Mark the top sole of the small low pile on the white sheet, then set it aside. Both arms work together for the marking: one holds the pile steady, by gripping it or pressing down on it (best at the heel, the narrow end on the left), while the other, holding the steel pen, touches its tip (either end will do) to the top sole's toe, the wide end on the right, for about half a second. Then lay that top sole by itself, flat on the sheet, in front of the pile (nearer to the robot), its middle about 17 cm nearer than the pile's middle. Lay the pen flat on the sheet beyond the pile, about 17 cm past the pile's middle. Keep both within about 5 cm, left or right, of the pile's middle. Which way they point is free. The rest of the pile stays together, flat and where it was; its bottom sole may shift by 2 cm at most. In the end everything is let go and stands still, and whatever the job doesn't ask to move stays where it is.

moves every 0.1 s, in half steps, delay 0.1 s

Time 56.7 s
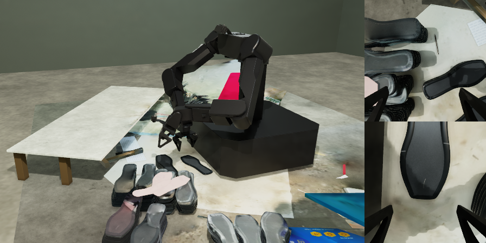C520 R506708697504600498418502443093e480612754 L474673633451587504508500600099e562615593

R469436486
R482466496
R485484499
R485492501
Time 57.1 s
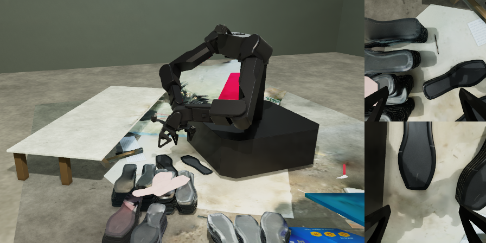C520 R503699694503600496418501443098e477607756 L474673633451587504508500600099e562615593

R485492501
R485492501
R485492501
R487494500
R492496499
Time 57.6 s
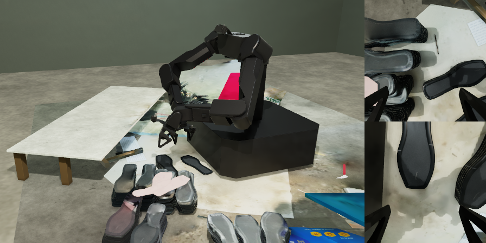C520 R501699695503600496417500444098e476606756 L474673633451587504508500600099e562615593

hold
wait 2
R505520504500502500500
R510540508500506500500
R519564513501508498500
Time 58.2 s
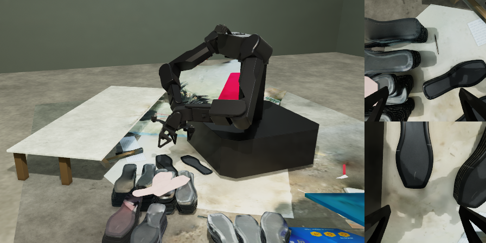C520 R501698694503600495417499444098e477606756 L474673633451587504508500600099e562615593

R525586520503510497500
R523572519504508500500
R519566513
R512560507
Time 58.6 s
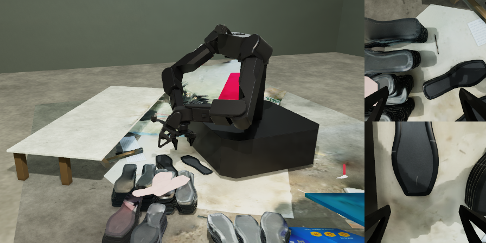C520 R503709696503600494414500450098e480612756 L474673633451587504508500600099e562615593

R512562509504502500500
R515554512
R509546510
R506540507
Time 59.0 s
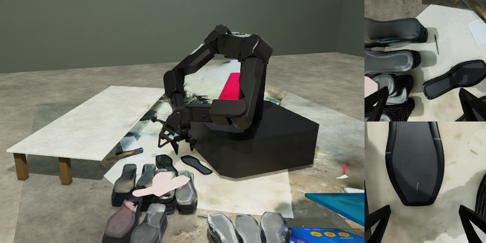C520 R504717697504600494413500451098e483616754 L474673633451587504508500600099e562615593

R508536507
R511532506
R512530507
R511528506
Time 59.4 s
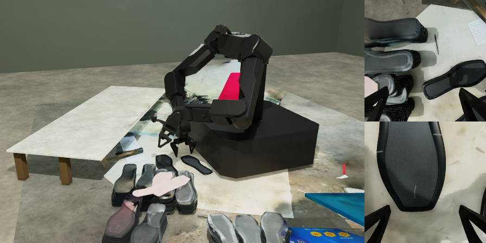C520 R504721697503600494413500451098e484618752 L474673633451587504508500600099e562615593

R511530506
R511528506
R511524506
R511518506
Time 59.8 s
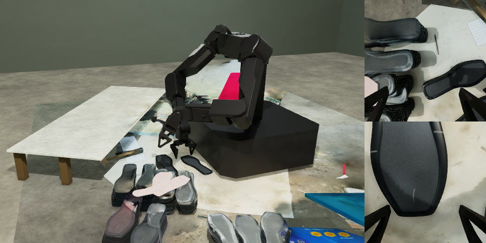C520 R504723697503600494413500452098e485619751 L474673633451587504508500600099e562615593

R511514506
R511514504
R511514506
R509510503
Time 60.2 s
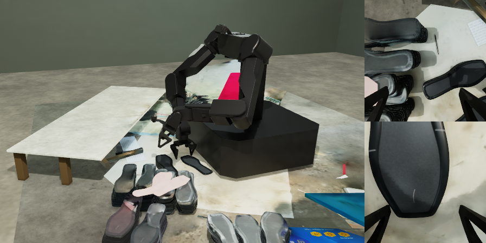C520 R504724697503600495413500451098e485620751 L474673633451587504508500600099e562615593

R506506502
hold
hold
hold
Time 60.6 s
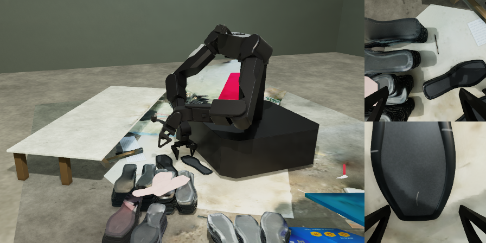C520 R505725697503600495413500451098e486620750 L474673633451587504508500600099e562615593

hold
R502500501500500500460
R500500500500500500460
R500500500500500500460
R498500499499502502460
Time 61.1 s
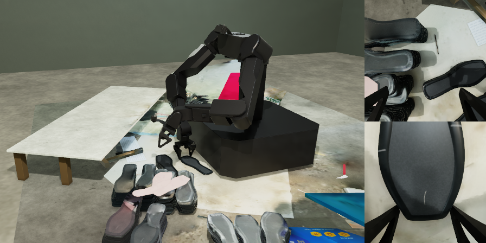C520 R505725698503600496413501450072e486620750 L474673633451587504508500600099e562615593

R498500499500502500460
R500498500500500500460
R500498500500500500460
R501498498500506500490
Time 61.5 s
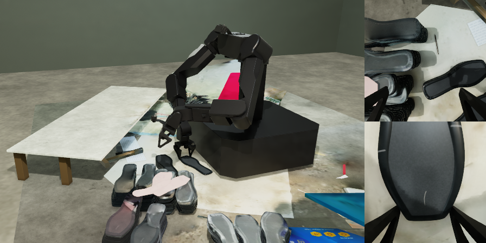C520 R505725697503600495413500451070e486621750 L474673633451587504508500600099e562615593

R501498498500512500490
R502500501500510500490
hold
hold
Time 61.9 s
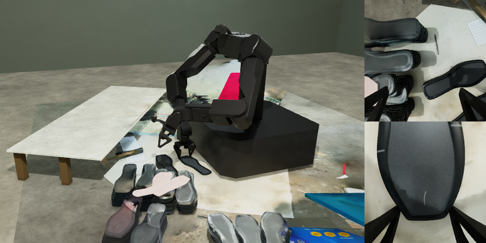C520 R505725698502600497412500453070e487621750 L474673633451587504508500600099e562615593

R504498500
R504498500
hold
R503500499499502497516
R503500499498504499516
R504498500498504499515
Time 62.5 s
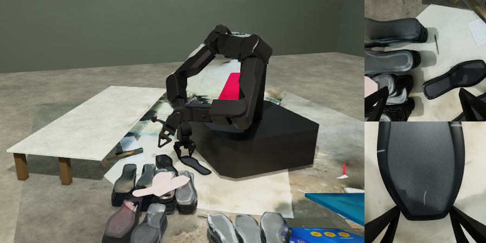C520 R505725697502600496411500454076e487621751 L474673633451587504508500600099e562615593

R504498501
hold
hold
hold
hold
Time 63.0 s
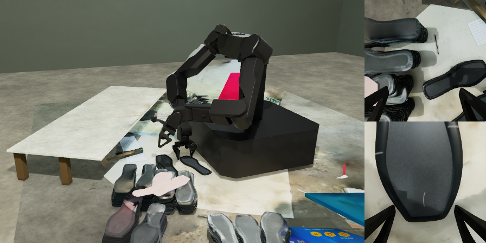C520 R505725697502600495411499455084e487621751 L474673633451587504508500600099e562615593

hold
R503476499
R501456498
R491426495
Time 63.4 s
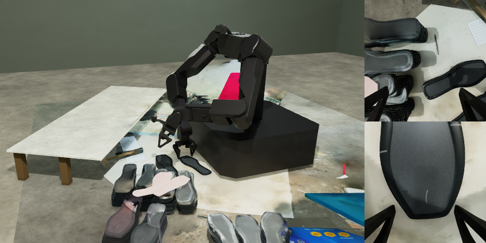C520 R506724699503600497410501455084e486620752 L474673633451587504508500600099e562615593

R481406487
R462394475495498502511
R458396474495498502511
R465418479495496502511
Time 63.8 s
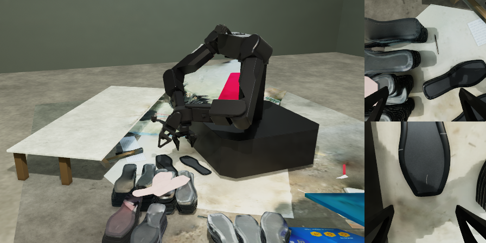C520 R504708698504600498410502456091e481614758 L474673633451587504508500600099e562615593

R471438485495498502506
R482468491
R488484493
R489492494
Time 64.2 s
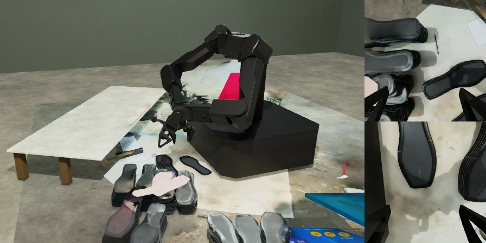C520 R501699696504600496410502456098e478609760 L474673633451587504508500600099e562615593

R489494496
R489494496
R489492496
R491494497
R494496498
hold
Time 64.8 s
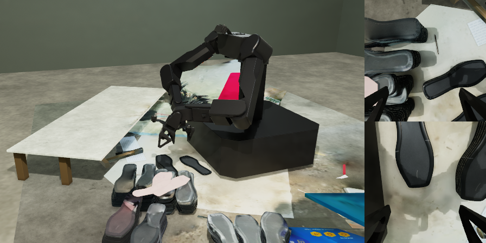C520 R500699696503600495410501456098e477608760 L474673633451587504508500600099e562615593

hold
hold
hold
hold
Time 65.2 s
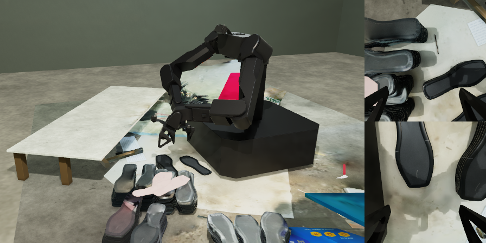C520 R500698696503600495410500456098e477608760 L474673633451587504508500600099e562615593

hold
hold
hold
hold
